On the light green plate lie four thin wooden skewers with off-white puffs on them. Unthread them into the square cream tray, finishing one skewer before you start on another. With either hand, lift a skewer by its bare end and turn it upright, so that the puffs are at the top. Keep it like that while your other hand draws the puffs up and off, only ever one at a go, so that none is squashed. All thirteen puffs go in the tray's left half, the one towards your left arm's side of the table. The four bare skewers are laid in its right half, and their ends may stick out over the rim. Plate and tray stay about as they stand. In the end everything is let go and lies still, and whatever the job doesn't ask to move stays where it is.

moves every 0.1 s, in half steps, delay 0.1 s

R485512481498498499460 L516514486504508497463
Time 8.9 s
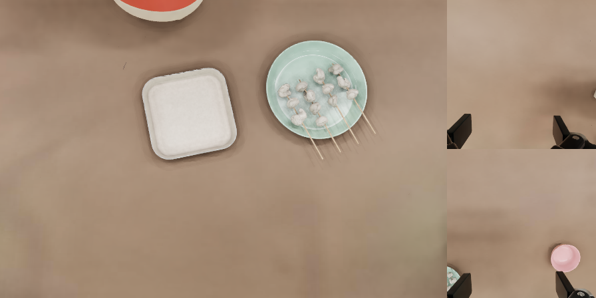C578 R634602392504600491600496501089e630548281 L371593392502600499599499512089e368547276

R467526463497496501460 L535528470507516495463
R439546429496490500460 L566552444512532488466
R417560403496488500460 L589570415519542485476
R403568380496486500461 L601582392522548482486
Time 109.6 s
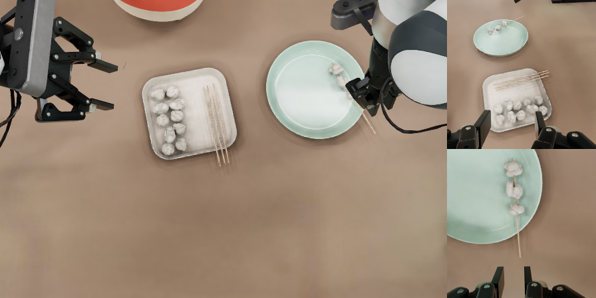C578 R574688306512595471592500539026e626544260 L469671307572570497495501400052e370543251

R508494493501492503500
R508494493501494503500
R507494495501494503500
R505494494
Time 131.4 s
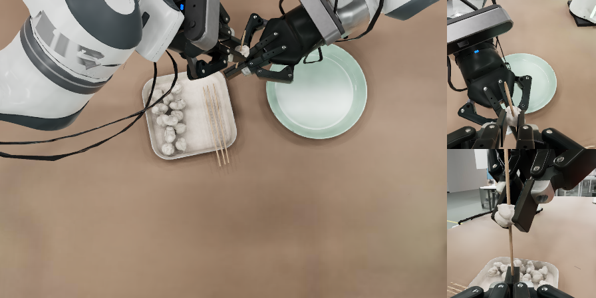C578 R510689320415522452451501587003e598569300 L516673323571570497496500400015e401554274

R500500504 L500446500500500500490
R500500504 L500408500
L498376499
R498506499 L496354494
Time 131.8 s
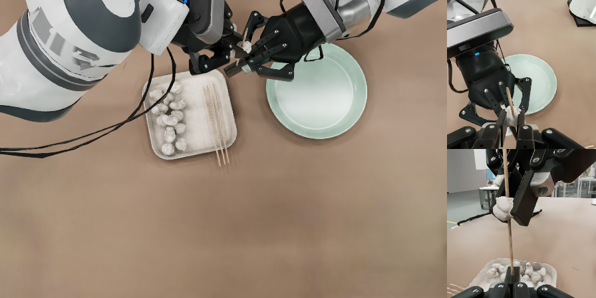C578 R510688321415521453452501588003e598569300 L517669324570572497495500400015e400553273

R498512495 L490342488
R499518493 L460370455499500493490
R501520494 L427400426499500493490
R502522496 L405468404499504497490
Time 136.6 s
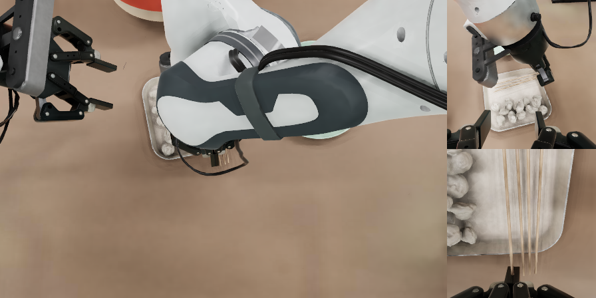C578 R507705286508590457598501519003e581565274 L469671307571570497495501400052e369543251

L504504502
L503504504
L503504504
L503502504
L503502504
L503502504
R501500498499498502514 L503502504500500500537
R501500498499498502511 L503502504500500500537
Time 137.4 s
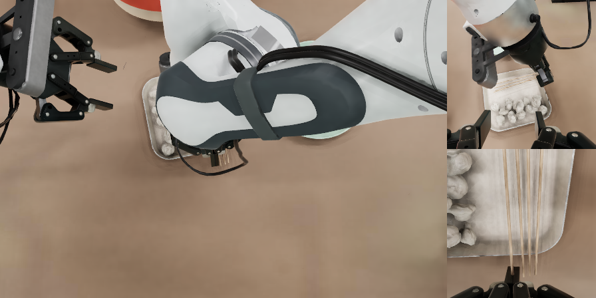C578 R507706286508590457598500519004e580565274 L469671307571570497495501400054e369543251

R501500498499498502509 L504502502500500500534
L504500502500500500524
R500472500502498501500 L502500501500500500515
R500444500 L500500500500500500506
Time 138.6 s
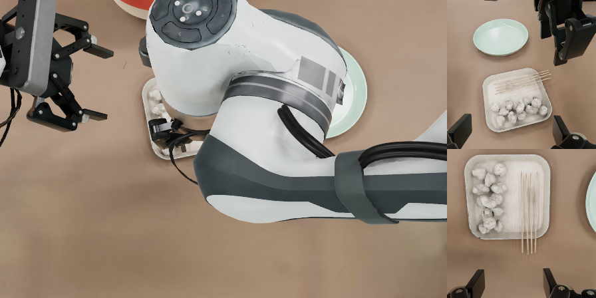C578 R504677289503600494598499522071e598551262 L469671308571570497495500400089e370543251

R521494504505504507514
R516502504504504506500
R511500501503502504500
R510498498
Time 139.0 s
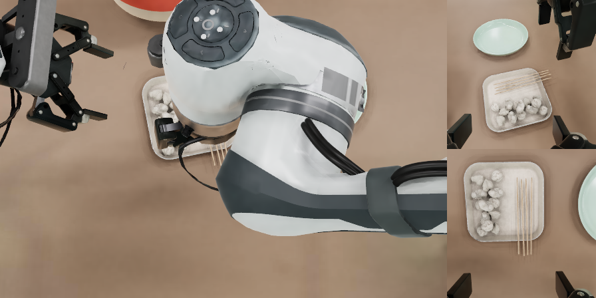C578 R505676290501600498598500521089e602549260 L469671308571570497495500400089e370543251

R508496497
R506494496
R504494497
R502496496
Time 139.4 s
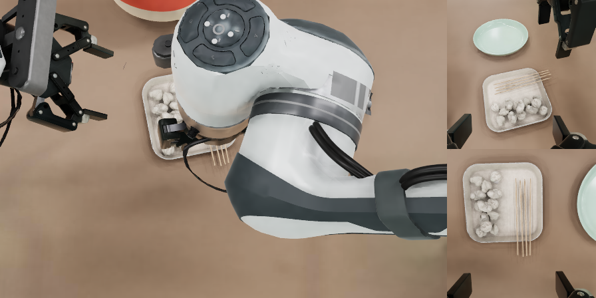C578 R506676290500600498598501520089e603549260 L469671308571570497495500400089e370543251

hold
hold
hold
R497502501
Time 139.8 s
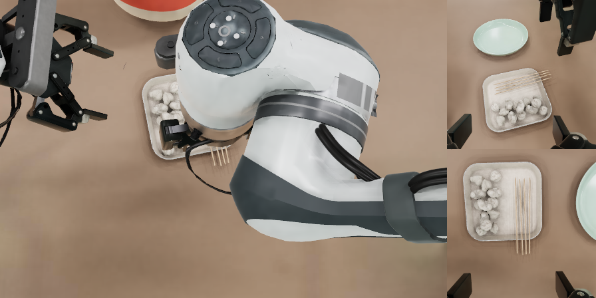C578 R507675289499600499598501520089e604548260 L469671308571570497495500400089e370543251

R496502503
R496502503
R496502503
R496502503
R496502503
R496502503
R496502503
R496502503
R496502503
R496502503
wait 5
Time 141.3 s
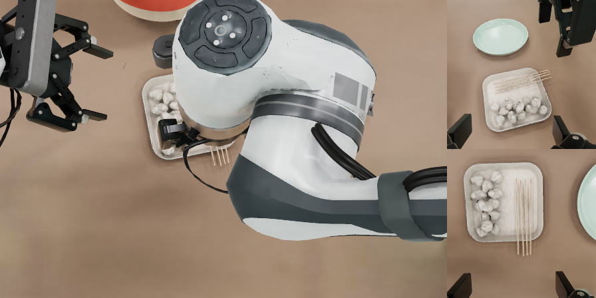C578 R506676290499600499598501520089e604549260 L469671308571570497495500400089e370543251

done
